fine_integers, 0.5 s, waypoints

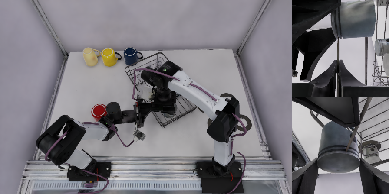R 234 -78 196, 0 -1 -100, 100 -8 0, 58. L 242 -2 194, 12 -99 -1, 11 3 -99, 2. Camera -156 7 954, 51 3 -86, 0 -100 -3
23390,-7838,19595,23011,21285,-95,5790,24198,-236,19427,-88,21207,-20828,155

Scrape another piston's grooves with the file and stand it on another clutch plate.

22972,-8420,19502,27332,15417,-49,1709,23306,-879,19330,345,21312,-20889,0
